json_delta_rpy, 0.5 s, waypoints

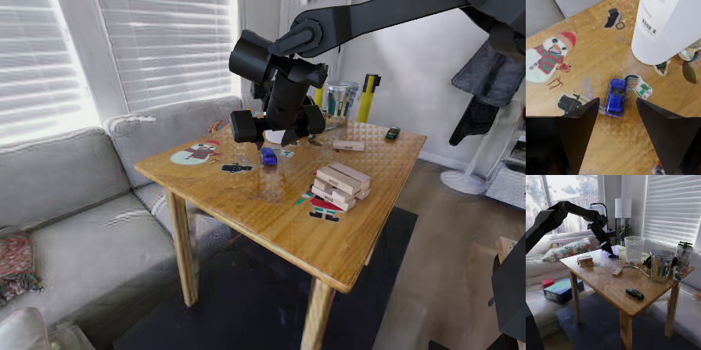R 567 94 43, 41 -31 -86, -61 -79 -1, 54. Camera 306 515 264, 48 -71 -52, -83 -56 0

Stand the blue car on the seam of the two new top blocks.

{"arm": {"position": {"x": 9.1, "y": -5.3, "z": -27.1}, "rotation": {"roll": 0.1, "pitch": 0.1, "yaw": 0.3}, "grip": 0.64}}
